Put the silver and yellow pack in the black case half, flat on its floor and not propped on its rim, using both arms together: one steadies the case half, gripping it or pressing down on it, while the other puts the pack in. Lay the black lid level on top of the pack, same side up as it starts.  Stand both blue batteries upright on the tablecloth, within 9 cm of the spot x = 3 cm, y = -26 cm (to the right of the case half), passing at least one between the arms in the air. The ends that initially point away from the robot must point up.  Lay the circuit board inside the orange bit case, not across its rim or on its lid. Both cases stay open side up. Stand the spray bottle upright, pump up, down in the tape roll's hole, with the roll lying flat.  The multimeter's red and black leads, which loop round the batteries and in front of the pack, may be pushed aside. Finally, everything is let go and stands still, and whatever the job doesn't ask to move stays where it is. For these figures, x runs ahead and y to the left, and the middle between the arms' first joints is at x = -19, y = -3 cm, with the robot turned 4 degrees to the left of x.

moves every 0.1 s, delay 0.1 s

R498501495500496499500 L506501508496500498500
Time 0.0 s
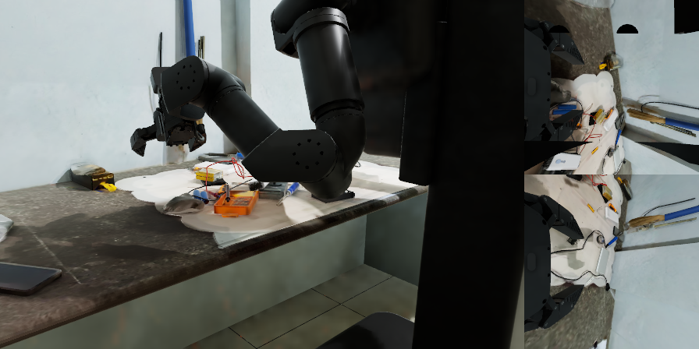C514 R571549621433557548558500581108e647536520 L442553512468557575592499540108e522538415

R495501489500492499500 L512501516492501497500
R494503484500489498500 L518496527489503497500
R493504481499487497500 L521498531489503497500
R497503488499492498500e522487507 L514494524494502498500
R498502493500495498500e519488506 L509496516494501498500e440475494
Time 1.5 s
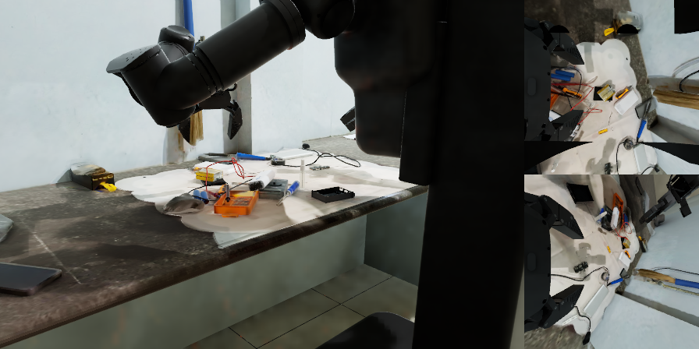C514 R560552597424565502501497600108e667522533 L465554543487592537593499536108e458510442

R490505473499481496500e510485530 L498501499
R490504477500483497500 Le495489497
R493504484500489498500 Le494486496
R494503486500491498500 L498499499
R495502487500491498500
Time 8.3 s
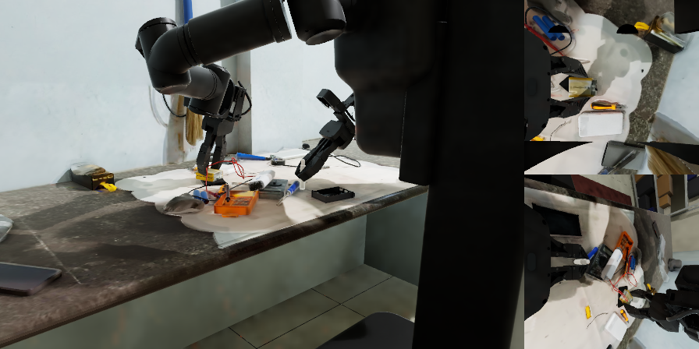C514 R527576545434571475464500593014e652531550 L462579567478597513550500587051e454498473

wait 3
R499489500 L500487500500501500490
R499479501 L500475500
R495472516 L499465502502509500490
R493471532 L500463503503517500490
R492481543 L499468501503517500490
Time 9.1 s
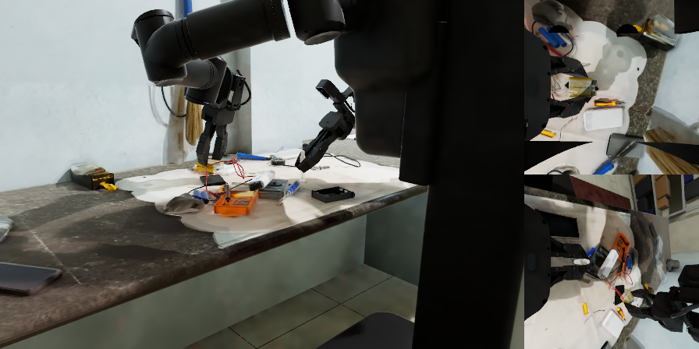C514 R526568548435571474463501593014e649531553 L462570567480597515558500582051e453494472

R492492542 L500474501503514500490
R495500540 L500479500502513500490
R495500539 L504483498502513500490e495483493
R494500540 L506486496503512501490e496485491
R495500539 L507489493502512501490
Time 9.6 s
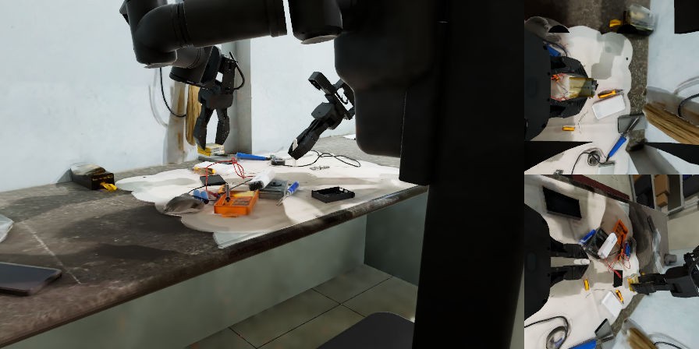C514 R522565567434571474464500593014e644530561 L464559567485596523577497564051e450486468

R495500539 L511493492501513500490
R495500539 L512494491502513500490
R495499539 L513495491502513500490
R495499539 L515497489502514500490
R495499539 L518498489502514500490
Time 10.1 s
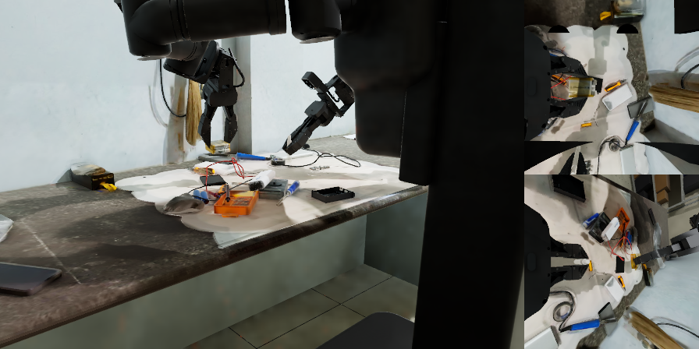C514 R519565585434571474464500593014e640528569 L470557562491595529590495544051e448483463

R495499536 L517499488502513500490
R496499530 L520498487502515500490
R497500525 L523499484502518500490
R499500514 L526499483503520500490
R500500505 L526499482503519500490
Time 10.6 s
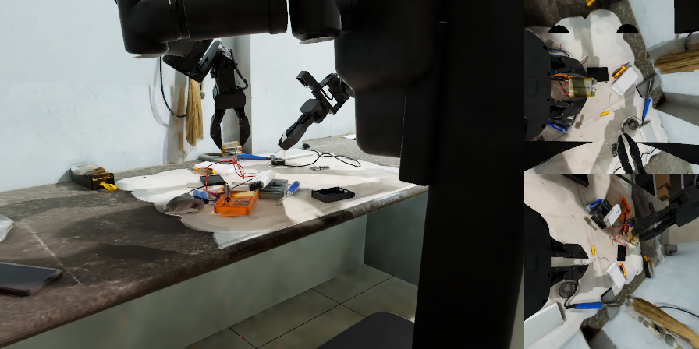C514 R517565600434571475464499593014e635526575 L480557555500594533599494516051e448483458

L527499482502519500490e501507491
L527500482502520500490e501508493
L527499483503520499490
L527499482503519500490
L527500482502519500490
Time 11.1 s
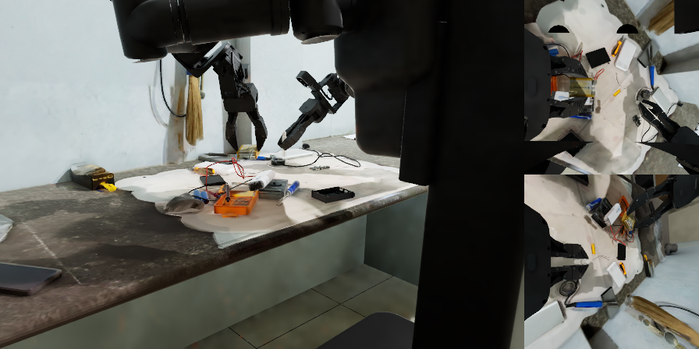C514 R517565601434571475464500593014e634526575 L493557546513593535598494480051e448484454

L527500481502520500490
L526500481503520500490
L527500481503520500490
L528500480502520500490
L528499481502519500490
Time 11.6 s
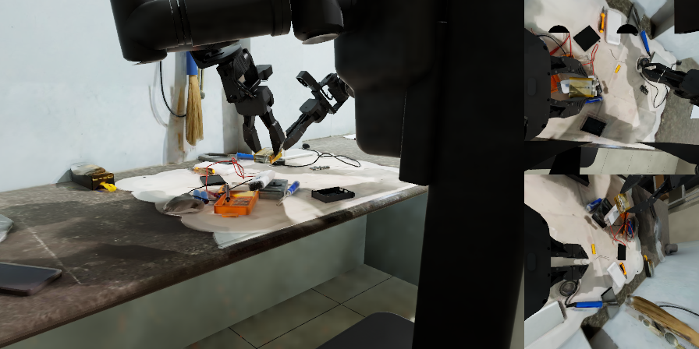C514 R517565601434571475464500593014e635526575 L507558538525591532584496446051e448485452

L527500481502519499490
L525501482502518499490
L517501487501512500490
L515500489501510500490
L514499491502510500490
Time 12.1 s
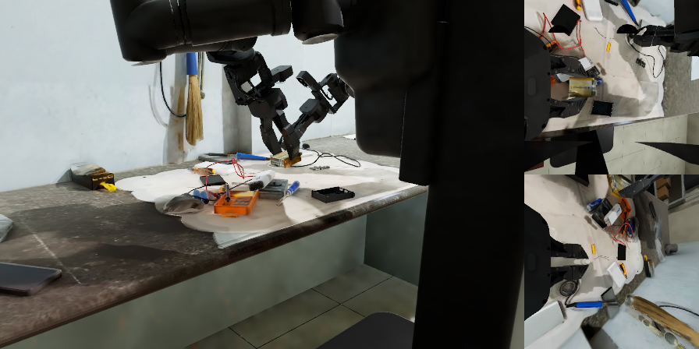C514 R517565601434571475464500593014e635526575 L517558530533591526566498425051e448485451

L515499491501509499490
L511500493501507499490
L509499495501506500490
L506499495500503500490
L505499497501503500490e501504500
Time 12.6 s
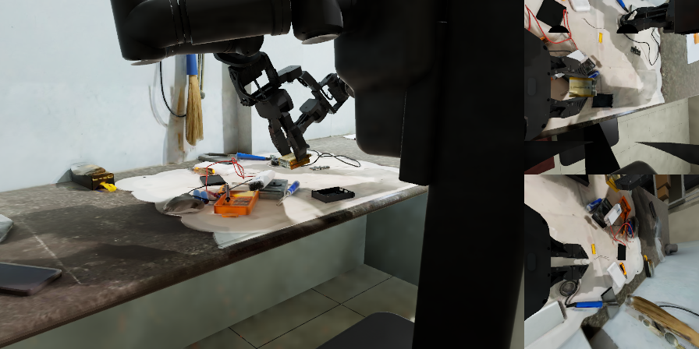C514 R517565601434571475464500593014e635526575 L522558527536590523556499417051e448485451

L506500496501504500490
L507500495500505499490
L507500495500505500490
L506499496501503500490
L504499498
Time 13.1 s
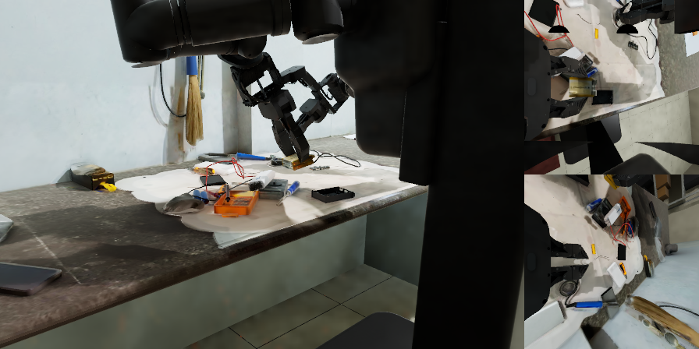C514 R517565601434571475464500593014e634526575 L525559525538590521551499414051e448486451

L502499499
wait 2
R498500511
R496500523
R494501533
R492501536
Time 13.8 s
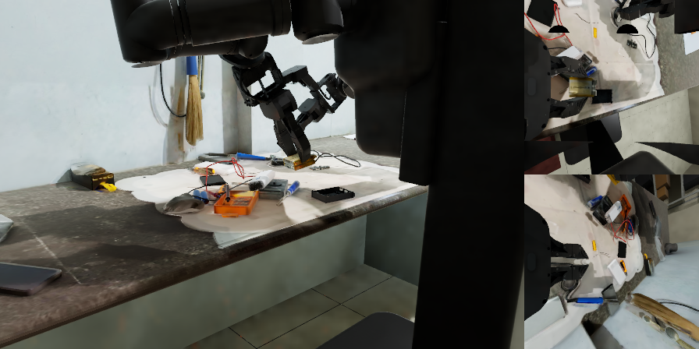C514 R516565606434571474464500593014e632525577 L525558525538590522550500413051e448486451

R492501534
R494500522
R496508514
R496514510
R497516509
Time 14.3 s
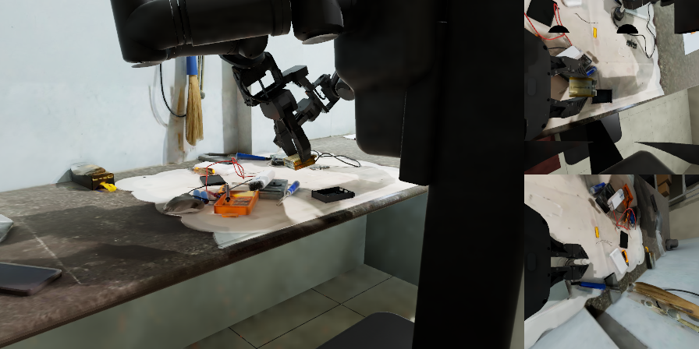C514 R514567619434571475464499593014e626523582 L525558525538590522550500413051e448486451

R497512507
R498507504
R499506501
R499507499
R499508499
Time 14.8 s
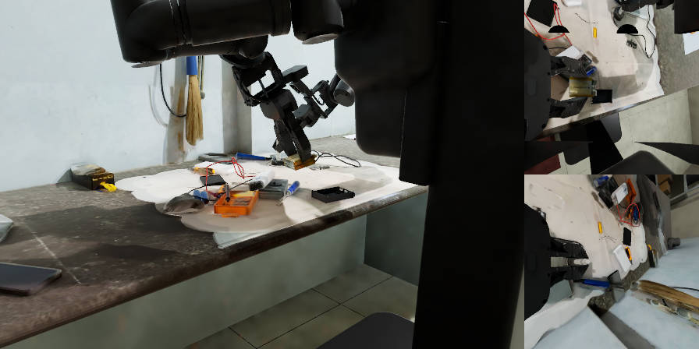C514 R513572622434571475464500593014e624523582 L525558525538590522550500413051e448486451

R499509499
R499509499
R499509498
R499507499
R499504499
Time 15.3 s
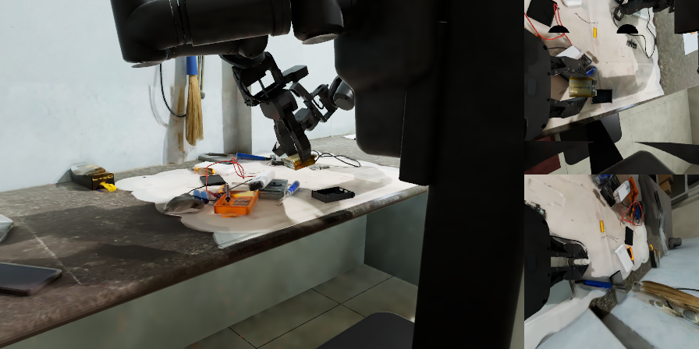C514 R513575622434571475464500593014e623524581 L525558525538590522550500413051e448486451

R499502499
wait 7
R501501499499500500535
R501501499499500500535
R500500500500500500529
R499498501500500500513
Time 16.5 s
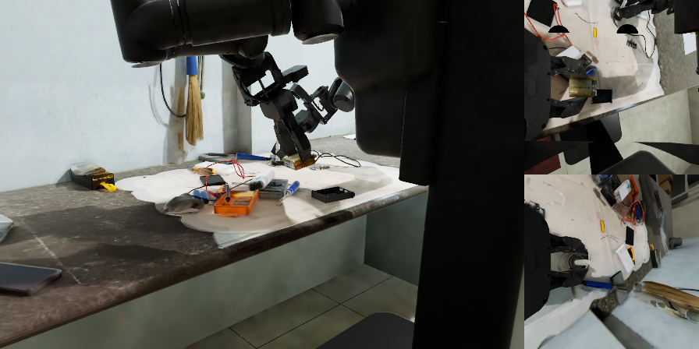C514 R513576621434571475464500593040e623524581 L525558525538590522550500413051e448486451

R500498501
R499497501
R499497501
R499497501
R499497501
R509490505
R519484509
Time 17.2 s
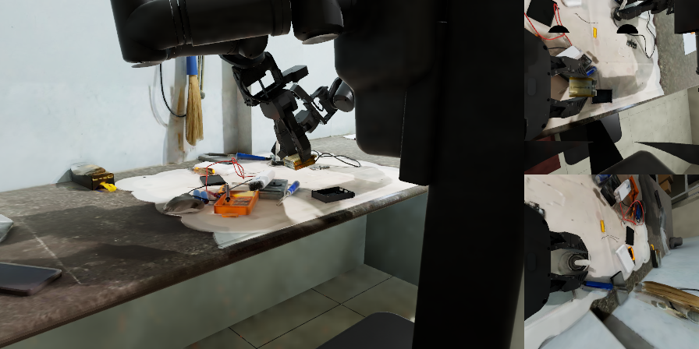C514 R513576621434571474464501593048e624524581 L525558525538590522550500413051e448486451

R529484503500500501536
R532486491500499501536
R529490487500499500527
R522495480500499500511
R516500471
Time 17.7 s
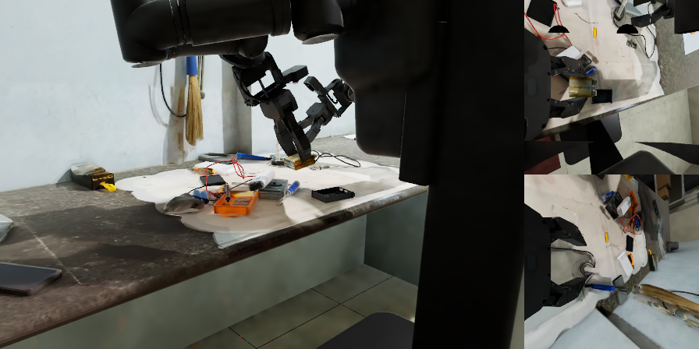C514 R525569618434570474463500593082e636522579 L525558525538590522550500413051e448486451

R515503465499498501500
R512502476
R512502477
R513500472500499501500
R516501465
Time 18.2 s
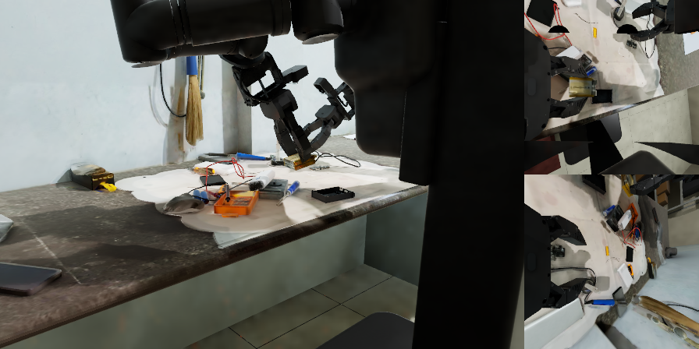C514 R531570604433569472461500592084e646523572 L525558525538590522550500413051e448486451

R512501476
R511501476500498500500
R513501472
R515502466499498501500
R512502475
